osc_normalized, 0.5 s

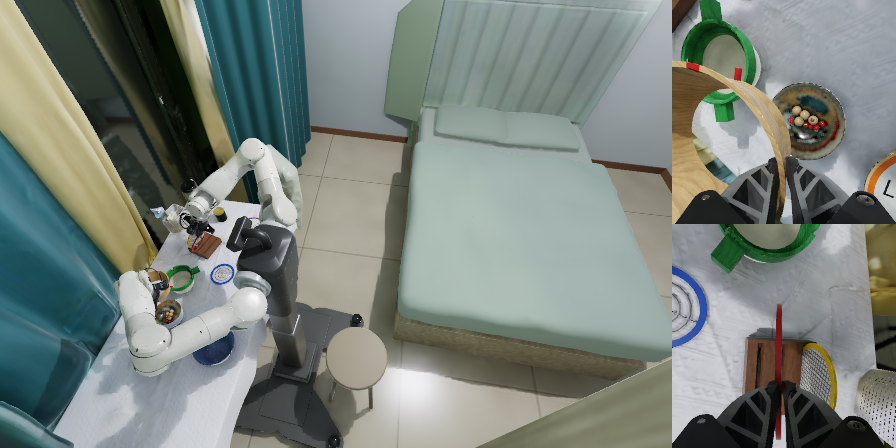R 430 -240 186, 33 2 -94, 93 -18 32, 4. L 456 120 216, 19 -24 -95, -58 75 -31, 3. Camera -374 658 1519, 10 -62 -78, -99 -16 0

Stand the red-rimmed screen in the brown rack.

[0.020, -0.130, -0.006, -0.001, 0.256, -0.076, 1.00, 0.000, 0.000, 0.000, 0.000, 0.000, 0.000, 1.00]
